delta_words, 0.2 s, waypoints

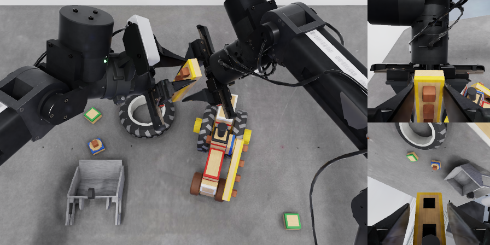R 5 491 369, -70 71 6, 28 35 -89, 42. L 7 410 339, 81 41 41, 28 34 -90, 31. Camera 716, 1 86 51, 100 -1 0

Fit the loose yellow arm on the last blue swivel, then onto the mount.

R right 16 up 16 near 1 tipaway 0 open 2 L close 31
